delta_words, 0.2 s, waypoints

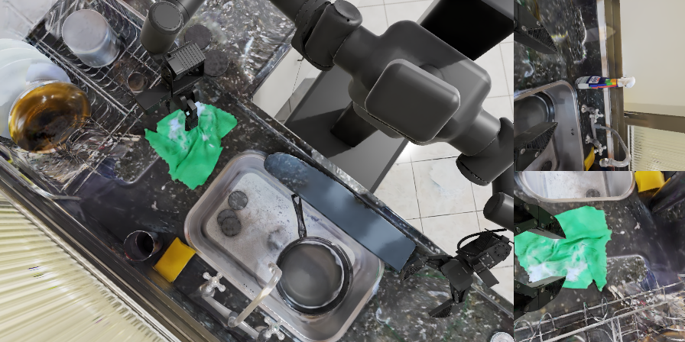R -219 1029 287, -20 94 -28, -67 8 74, 66. L 393 980 -210, -77 25 -59, -61 0 80, 108. Camera 1141, 0 99 13, 100 0 0

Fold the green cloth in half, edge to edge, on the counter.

R left 23 down 13 away 21 tipaway 9 cw 5 tipright 7 close 11
